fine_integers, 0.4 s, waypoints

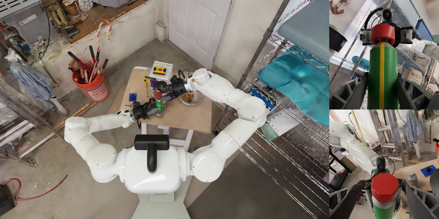R 405 -6 275, -14 88 -45, 90 -8 -43, 58. L 376 -4 207, 17 -90 40, -90 2 43, 40. Camera -152 -43 1199, 45 0 -89, 2 -100 0
40457,-638,27537,-17051,-11941,-5707,5763,37571,-368,20662,11099,-5377,11196,3980

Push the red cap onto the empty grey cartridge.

40669,-610,27678,-17050,-12023,-5717,5798,37586,-369,20651,11110,-5383,11191,0
